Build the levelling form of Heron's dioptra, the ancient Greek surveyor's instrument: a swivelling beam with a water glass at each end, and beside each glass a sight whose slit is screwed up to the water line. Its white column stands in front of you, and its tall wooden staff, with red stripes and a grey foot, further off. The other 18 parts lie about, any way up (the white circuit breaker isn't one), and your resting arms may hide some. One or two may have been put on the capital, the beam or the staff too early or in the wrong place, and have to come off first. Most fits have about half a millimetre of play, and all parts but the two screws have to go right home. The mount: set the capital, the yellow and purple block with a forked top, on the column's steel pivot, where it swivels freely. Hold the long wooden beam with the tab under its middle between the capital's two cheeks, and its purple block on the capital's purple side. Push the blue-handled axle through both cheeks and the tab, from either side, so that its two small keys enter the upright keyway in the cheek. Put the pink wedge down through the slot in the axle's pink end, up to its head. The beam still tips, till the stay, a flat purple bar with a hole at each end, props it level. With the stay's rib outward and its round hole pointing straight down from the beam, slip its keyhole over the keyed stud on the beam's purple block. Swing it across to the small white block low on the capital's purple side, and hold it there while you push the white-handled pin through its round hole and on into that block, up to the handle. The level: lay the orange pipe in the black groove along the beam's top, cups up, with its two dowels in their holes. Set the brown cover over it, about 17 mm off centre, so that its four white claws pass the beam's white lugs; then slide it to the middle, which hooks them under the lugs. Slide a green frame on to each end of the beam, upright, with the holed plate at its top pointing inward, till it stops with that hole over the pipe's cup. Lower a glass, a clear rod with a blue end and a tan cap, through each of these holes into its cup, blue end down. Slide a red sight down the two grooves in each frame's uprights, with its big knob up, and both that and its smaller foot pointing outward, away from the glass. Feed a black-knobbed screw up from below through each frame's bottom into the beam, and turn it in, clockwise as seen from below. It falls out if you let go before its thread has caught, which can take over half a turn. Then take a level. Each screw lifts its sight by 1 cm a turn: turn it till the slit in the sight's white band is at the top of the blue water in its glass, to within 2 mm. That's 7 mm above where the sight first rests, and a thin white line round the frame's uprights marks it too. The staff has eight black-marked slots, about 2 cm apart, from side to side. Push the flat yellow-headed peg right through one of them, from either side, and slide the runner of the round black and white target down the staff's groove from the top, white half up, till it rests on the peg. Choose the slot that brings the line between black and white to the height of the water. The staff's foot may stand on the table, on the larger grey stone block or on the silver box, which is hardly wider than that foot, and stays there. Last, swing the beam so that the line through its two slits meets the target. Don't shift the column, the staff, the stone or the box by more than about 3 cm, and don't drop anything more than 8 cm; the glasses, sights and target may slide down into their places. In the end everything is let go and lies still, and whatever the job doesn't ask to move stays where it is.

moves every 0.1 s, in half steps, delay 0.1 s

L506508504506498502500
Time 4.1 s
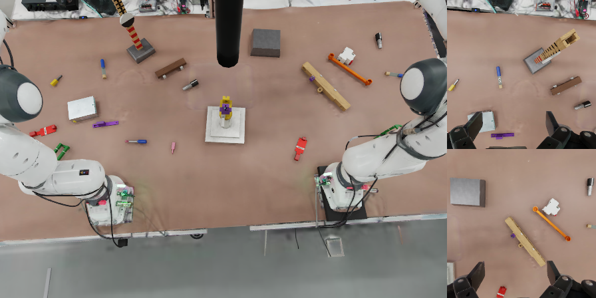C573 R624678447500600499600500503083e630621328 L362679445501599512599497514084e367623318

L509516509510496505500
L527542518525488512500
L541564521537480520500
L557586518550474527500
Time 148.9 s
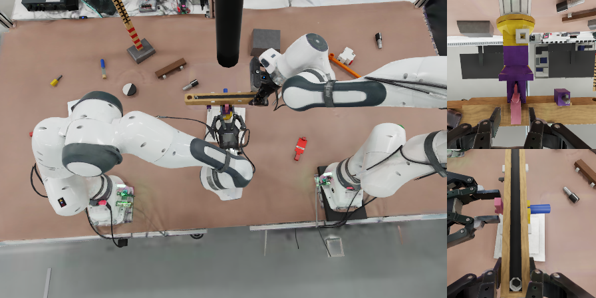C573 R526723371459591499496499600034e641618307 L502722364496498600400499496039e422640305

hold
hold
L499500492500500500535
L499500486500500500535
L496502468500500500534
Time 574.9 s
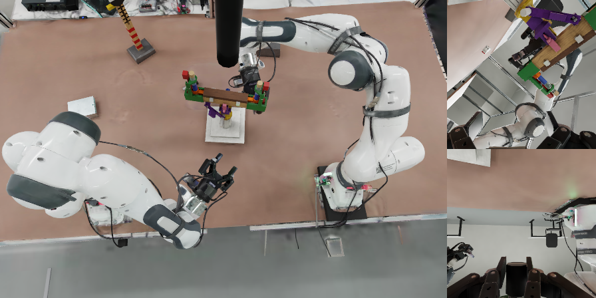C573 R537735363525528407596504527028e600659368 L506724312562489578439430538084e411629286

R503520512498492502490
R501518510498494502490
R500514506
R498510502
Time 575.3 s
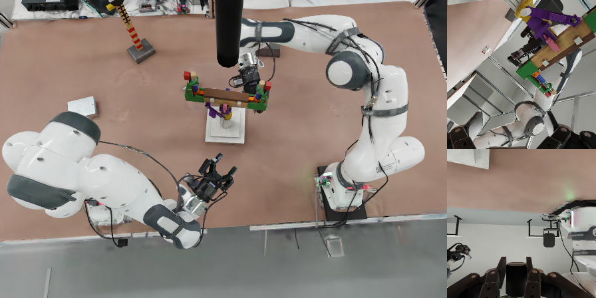C573 R537737364527528408595504530028e599661369 L506724312562489578439430538084e411629286

R498504500
hold
hold
hold
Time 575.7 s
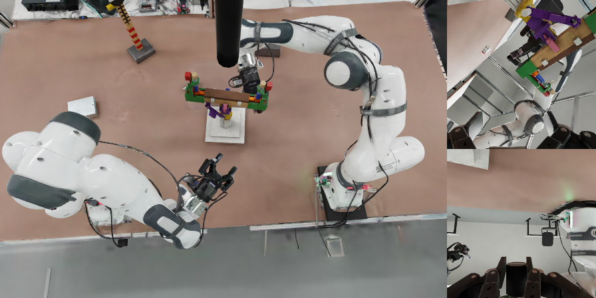C573 R537737364528527408595505531028e599663369 L506724312562489578439430538084e411629286

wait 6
R498502498502502500525
R498502498502502500525
R498502498502502500526
R504498496500500498519
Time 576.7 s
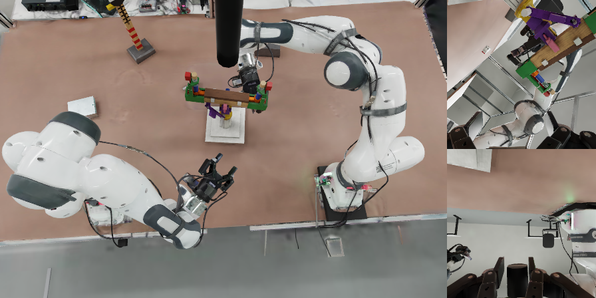C573 R536738365527529408595505530040e599663369 L506724312562489578439430538084e411629286

R512490495498498498507
R512490497
R512490497
R510490499
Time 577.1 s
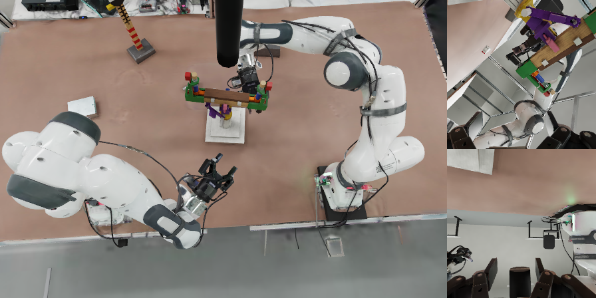C573 R536739364527529408595505530054e599663369 L506724312562489578439430538084e411629286

R510490501
R508492503
R506496502
hold
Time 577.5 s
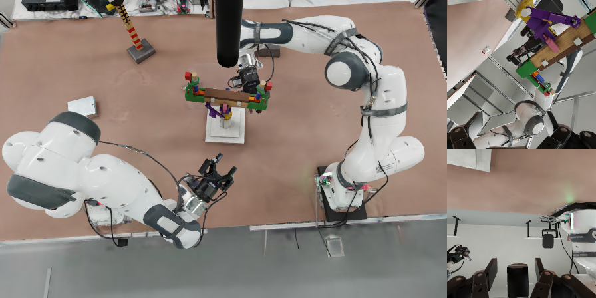C573 R537738364528529408595504530054e599662369 L506724312562489578439430538084e411629286

R502500500498504500500
R500500500498508500500
R498500498498520500500
R492498495498532502500
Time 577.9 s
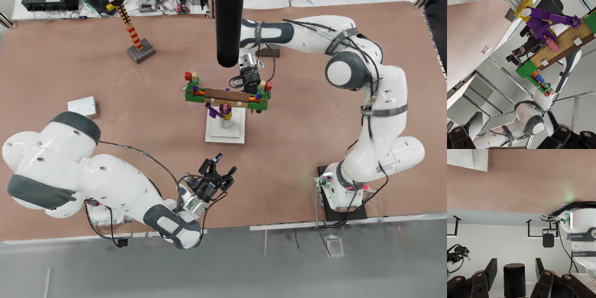C573 R538738364527528408595504529054e600661369 L506724312562489578439430538084e411629286

R486496493498550502500
R484494493498564502500
R486492493496574500500
R489492491496580498500
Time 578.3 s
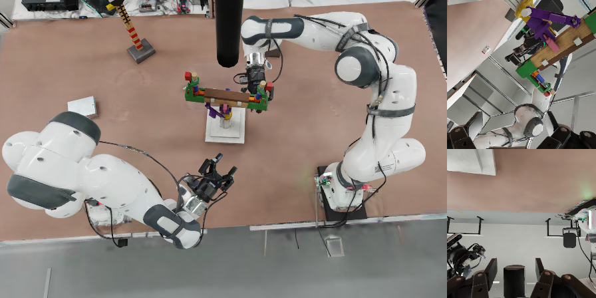C573 R537739365506527404599506508054e607655368 L506724312562489578439430538084e411629286

R489492489496584498500
R489494489498584496500
R489496489498584498500
R489496491500582498500
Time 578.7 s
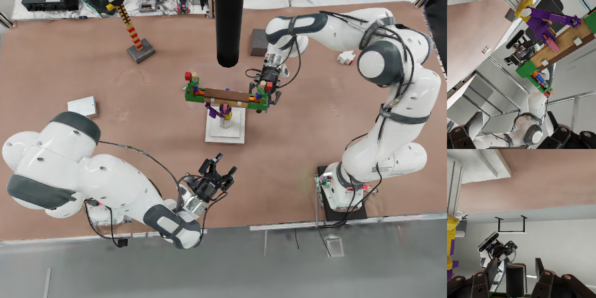C573 R536738365467523409594505467054e618643361 L506724312562489578439430538084e411629286

R488496493502582498500
R490496497502582498500
R492494499502582498500
R494494504502580498500
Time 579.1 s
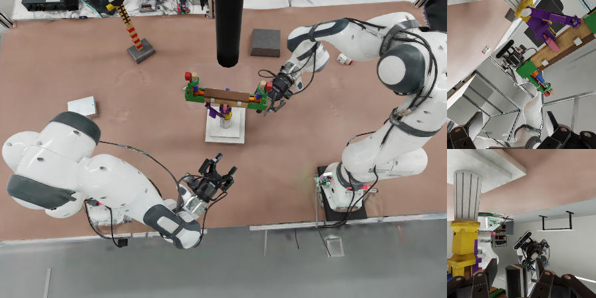C573 R534738365429521433569503428054e623631347 L506724312562489578439430538084e411629286

R496494506502574498500
R498494506502568496500
R495492508502552496500
R495490508504538498500
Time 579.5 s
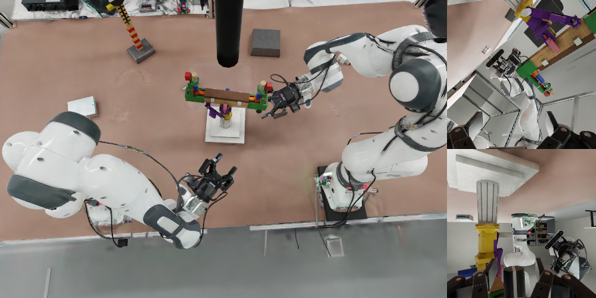C573 R535739364411520459543501409054e624624335 L506724312562489578439430538084e411629286

R491488511504522498500
R487486515504514500500
R485486519504508500500
R483488519502506502500
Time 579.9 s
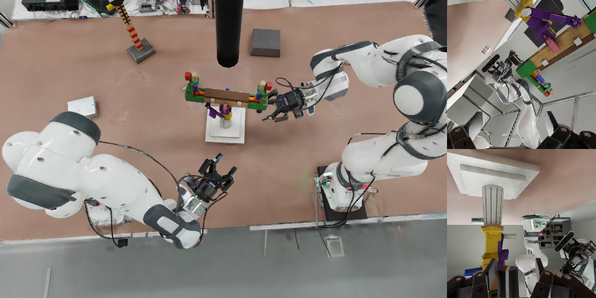C573 R536739363408522468533501405054e623621327 L506724312562489578439430538084e411629286

R481488519
R481488519
R483490515
R487492513
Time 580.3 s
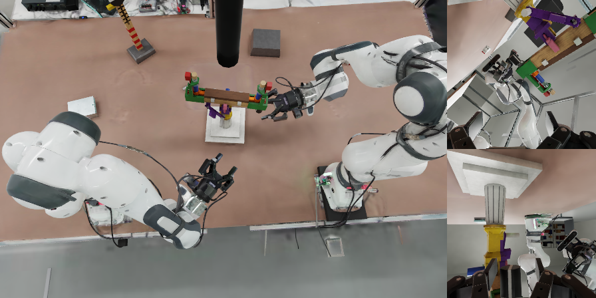C573 R535738364407522470531502405054e623621326 L506724312562489578439430538084e411629286

R493494510
R497496508
R500498504
hold
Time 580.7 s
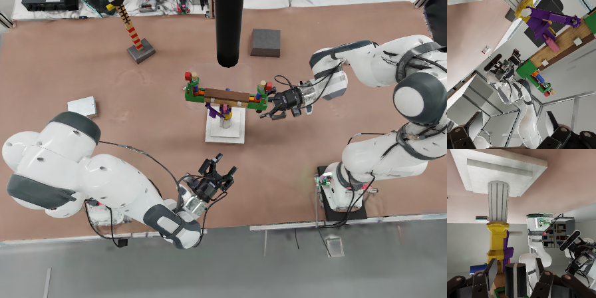C573 R534737366407522471530503405054e623621326 L506724312562489578439430538084e411629286

hold
hold
hold
R500500498500500500460
R500500498500500500460
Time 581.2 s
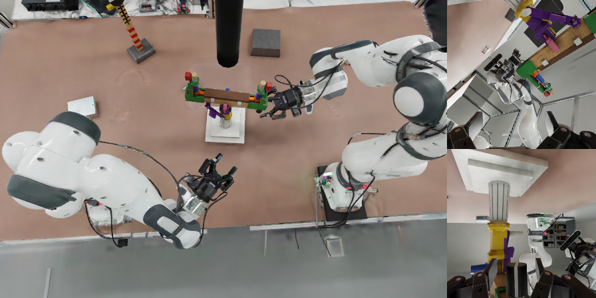C573 R534737366407522471530503405054e623621326 L506724312562489578439430538084e411629286

R500500498500500500460
R500500498500500500462
R500500498500500500472
R500500498500500500472
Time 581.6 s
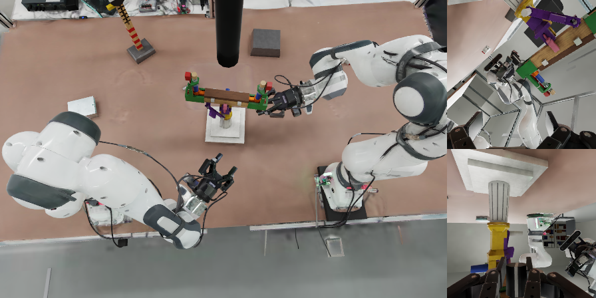C573 R534737366407522471530503405028e623621326 L506724312562489578439430538084e411629286

R500500498500500500472
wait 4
R500500498500498500490
R500500498500494500490
R500500496500484500490
R500500496500474500490
R500500496500458500490
R500500498498446500490
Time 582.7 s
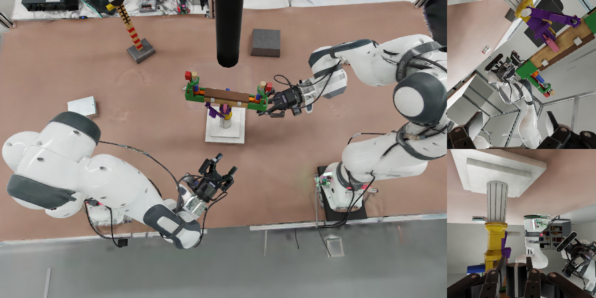C573 R534737365409524466536504407028e623622327 L506724312562489578439430538084e411629286

R500504502498436502490
R502508504496430504490
R502510504494426506490
R504510506492424505490
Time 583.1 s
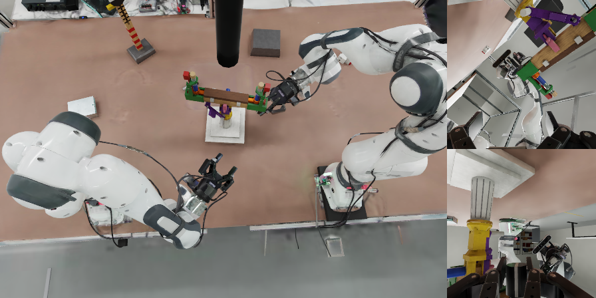C573 R534736363423528442561505421028e623625335 L506724312562489578439430538084e411629286

R506512506492424505490
R505512508494424506490
R507512508494424504490
R507512508494422502490
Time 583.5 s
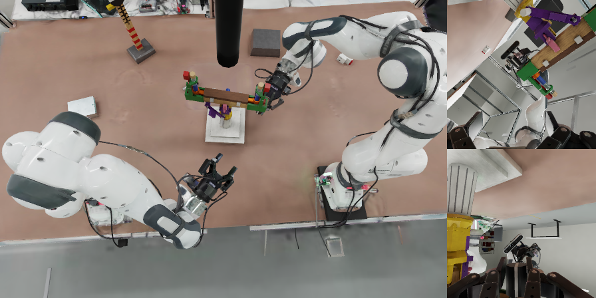C573 R535736363449528419585505448028e621632349 L506724312562489578439430538084e411629286

R507510508494422502490
R509512511494422502490
R509512513494422502490
R509512515494422502490
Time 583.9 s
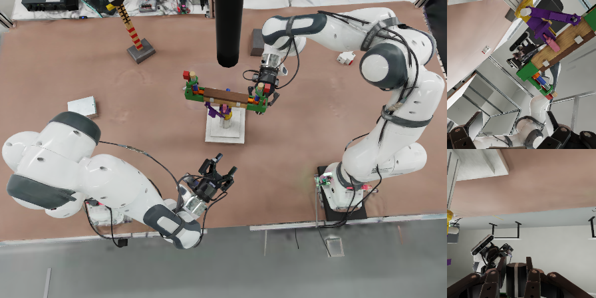C573 R536736362481530406598505482028e615642360 L506724312562489578439430538084e411629286

R509512517494428500490
R509512517494434500490
R509512519494450500490
R509514521494462500490
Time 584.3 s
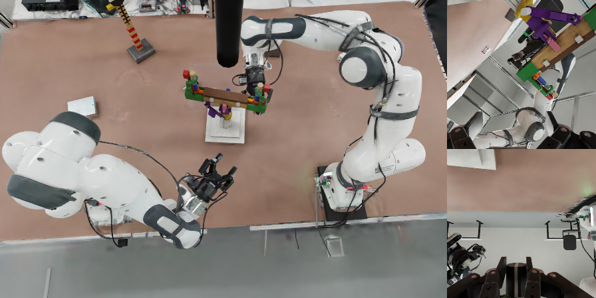C573 R536735361514530406599504516028e605653366 L506724312562489578439430538084e410629286

R509516521494476502490
R507518520494486502490
R507518518494492504490
R507518516494492504490
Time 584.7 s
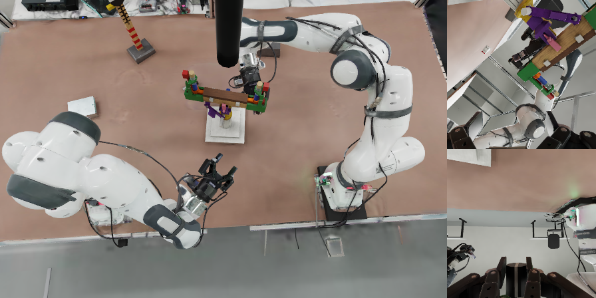C573 R536735362524529407597503526028e601657367 L506724312562489578439430538084e410629286

R507518516496492502490
R507518514496494502490
R505516512
R503514508
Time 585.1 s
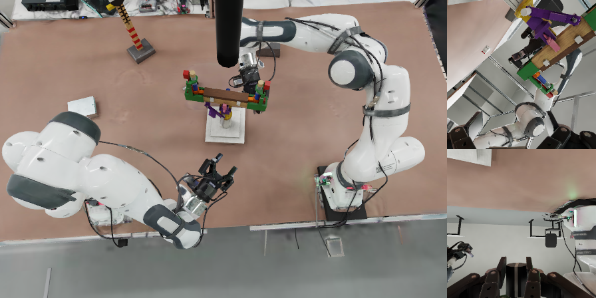C573 R537735363526528407596505528028e600659368 L506724312562489578439430538084e410629286

R504512504
R502508500
R500506498
R500504498
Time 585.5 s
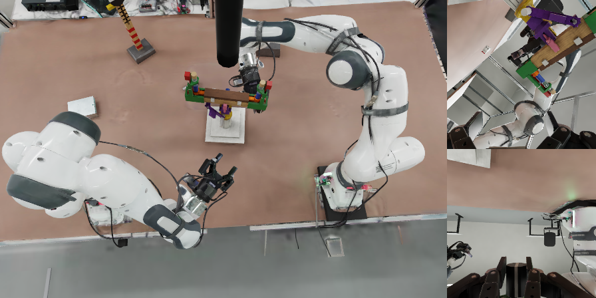C573 R537737364526527407596506529028e600662369 L506724312562489578439430538084e410629286

R500504498
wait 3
R500502498502502498526
R500502498502502498526
R500502498502502498526
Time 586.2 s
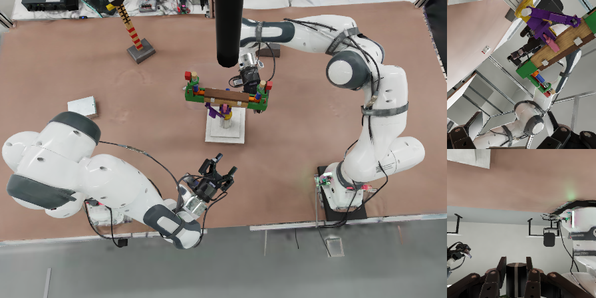C573 R537737364527527408596505529031e600662369 L506724312562489578439430538084e410629286

R500500498502500498520
R504498496500500498507
R504498496
R504498498
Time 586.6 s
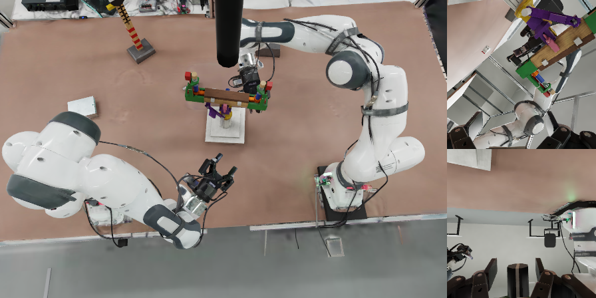C573 R537737364526528408596505529054e600662369 L506724312562489578439430538084e410629286

R504498498
R504498500
R502496500
R502496500
R502496500
R502496500500504502500
R500496498500506502500
R498496498498518502500
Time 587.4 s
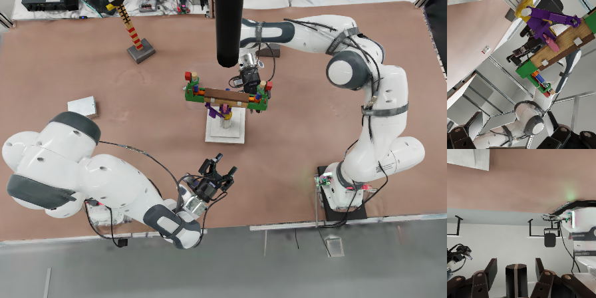C573 R537737364526528408596504528054e600661369 L506724312562489578439430538084e410629286

R496496498496532502500
R492492495494550504500
R494490496492564501500
R496488496492574501500
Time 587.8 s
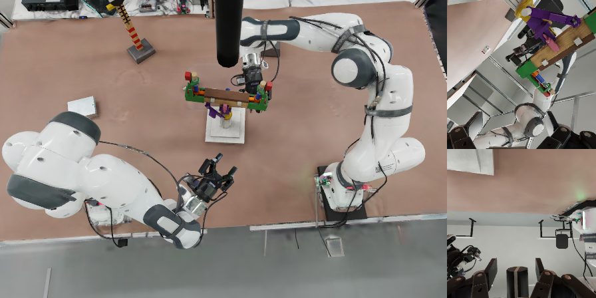C573 R536738364513528405599505515054e604657368 L506724312562489578439430538084e410629286

R498486494492580501500
R497486490494582500500
R497488488496582500500
R495488486496580500500
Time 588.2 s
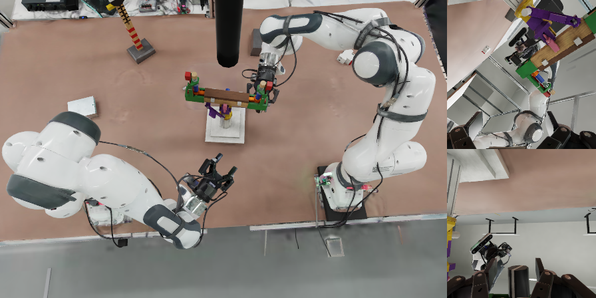C573 R536738366475525407597504475054e616646363 L506724312562489578439430538084e410629286

R495488488498580502500
R493490490498580502500
R494490494500580502500
R496490496500580502500
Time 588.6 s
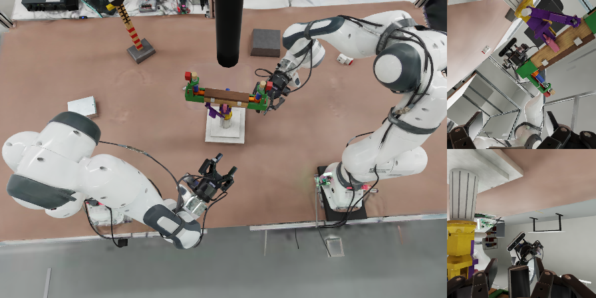C573 R534738365435522427575502434054e623632349 L506724312562489578439430538084e410629286

R496490500502580502500
R498488500502574500500
R498488502502568500500
R498486502502550500500
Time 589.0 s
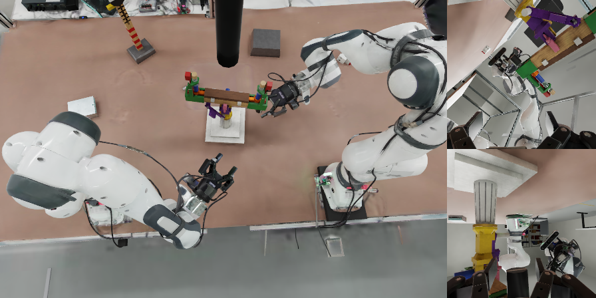C573 R534739365414521454547501412054e624625336 L506724312562489578439430538084e410629286

R496484504502536500500
R492482507504520502500
R487482513504512504500
R483482515504506504500
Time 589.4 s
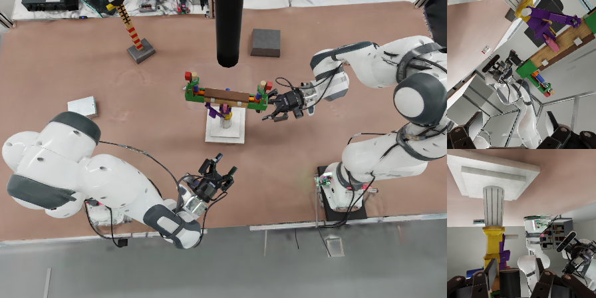C573 R536739364408523470531500405054e623621325 L506724312562489578439430538084e410629286

R481482515502504506500
R479482515502504506500
R479482515502504506500
R483484511502502506500
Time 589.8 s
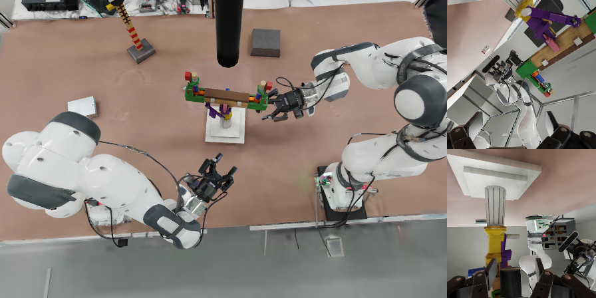C573 R536739364407523472529501404054e623621324 L506724312562489578439430538084e410629286

R489488511
R493490510
R496492506
R498496502
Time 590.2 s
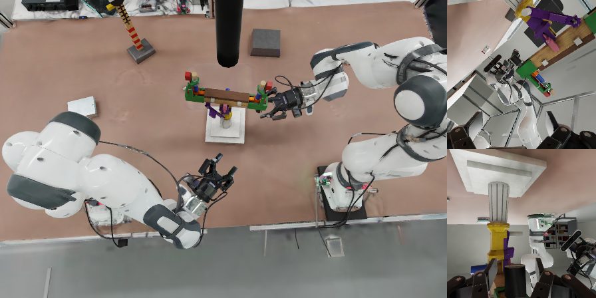C573 R534737365406522473529502404054e623621324 L506724312562489578439430538084e410629286

hold
hold
hold
hold
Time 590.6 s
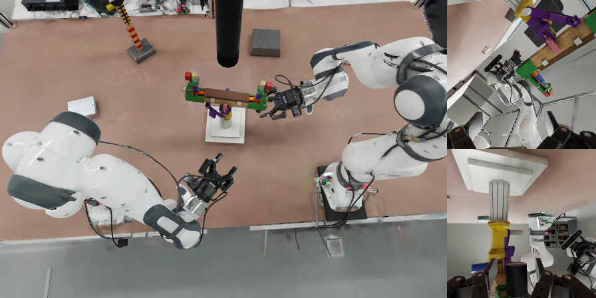C573 R534737366406522472529502404054e623621324 L506724312562489578439430538084e410629286

hold
hold
R500502500500500500460
R500502500500500500460
R500502500500500500460
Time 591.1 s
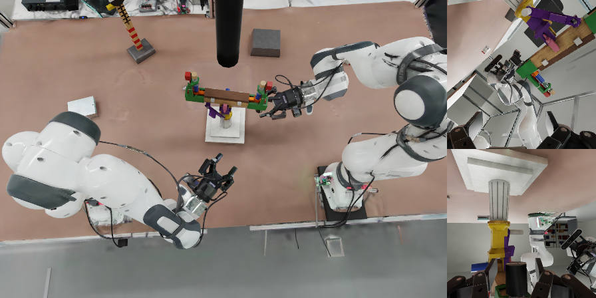C573 R534736366406522472529502404046e623621324 L506724312562489578439430538084e410629286

R500502500500500500462
R500502500500500500472
R500502500500500500472
R500502500500500500472
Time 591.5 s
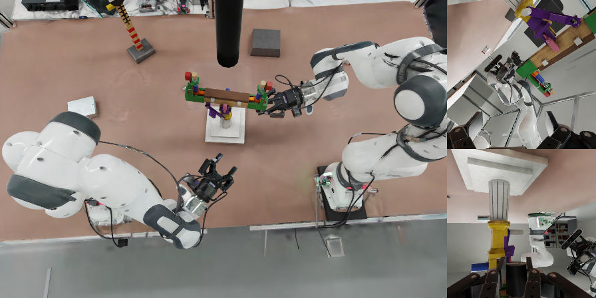C573 R534736366406521472529502404028e623621325 L506724312562489578439430538084e410629286

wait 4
R500502498500498500490
R500502498500496500490
R500502498500486500490
R500502496502476500490
R502502496502460500490
R502502500502450498490
R502502504500442498490
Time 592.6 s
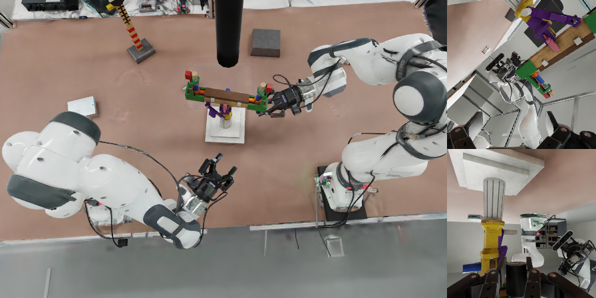C573 R534736364410522462540505408028e623622328 L506724312562489578439430538084e410629286

R504502506498438498490
R504502506498434498490
R504504506498432498490
R504504502498432496490
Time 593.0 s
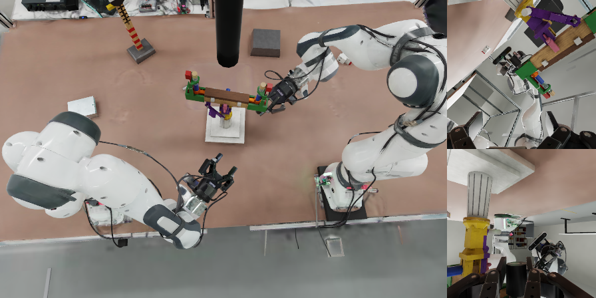C573 R534736364426523437565507425028e624627341 L506724312562489578439430538084e410629286

R506502502498430494490
R506502502500430494490
R508502503503428492490
R508502505503428492490
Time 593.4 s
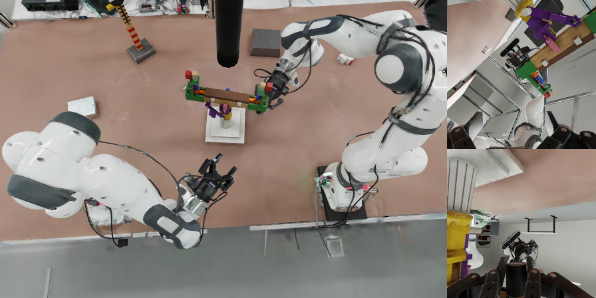C573 R535736363450523416587508451028e622636354 L506724312562489578439430538084e410629286

R508502505505428492490
R508502507505428492490
R508502507505428492490
R507502508505434492490
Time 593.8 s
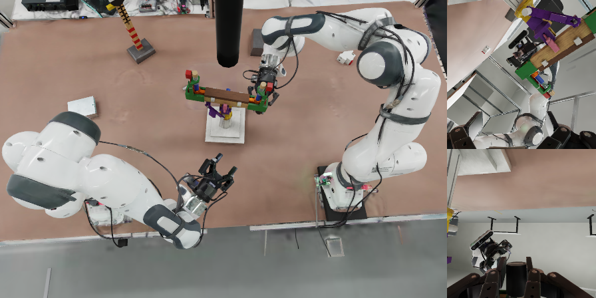C573 R536736362482525405598508483028e615645363 L506724312562489578439430538084e410629286

R507502508505438492490
R507502510505452492490
R505502512507464492490
R503504510507478492490
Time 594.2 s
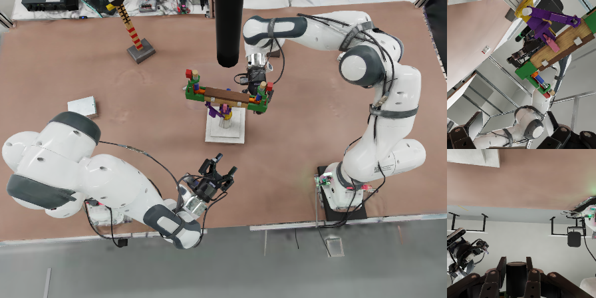C573 R536736362509525404599508511028e607654367 L506724312562489578439430538084e410629286

R503502510506488494490
R501504510506492494490
R501504508508494495490
R501502508508494495490
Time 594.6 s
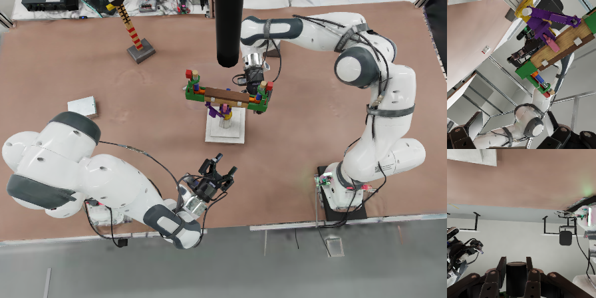C573 R537736363513525404598508516028e605657368 L506724312562489578439430538084e410629286

R502502506506494494490
R500500504504496494490
hold
hold
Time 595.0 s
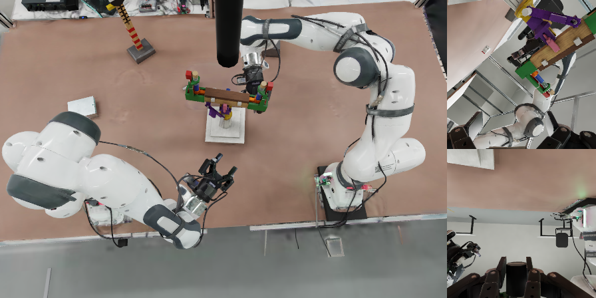C573 R537736363517527405598506519028e604657368 L506724312562489578439430538084e410629286

hold
hold
hold
hold
R500502500500502500526
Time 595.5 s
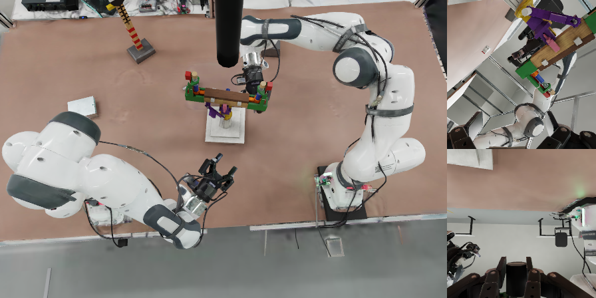C573 R537736364517527405598505519028e604658368 L506724312562489578439430538084e410629286

R500502500500502500526
R500502500500502500526
R500502500500502500520
R500500500500502500507
